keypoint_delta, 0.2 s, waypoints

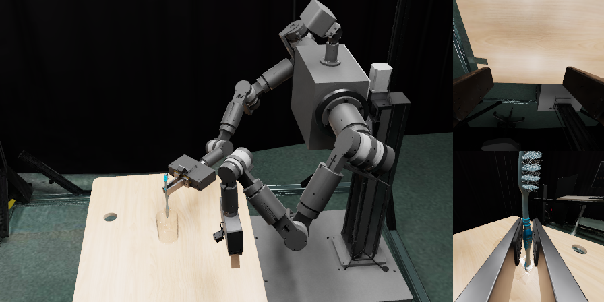R -202 1146 1439, -67 8 -74, -74 3 67, 10. L 20 1159 1150, 5 100 0, -14 0 99, 86. Camera 1309, 0 56 83, 100 0 0

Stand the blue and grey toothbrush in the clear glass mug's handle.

R500510499493500507508499493 L500500500
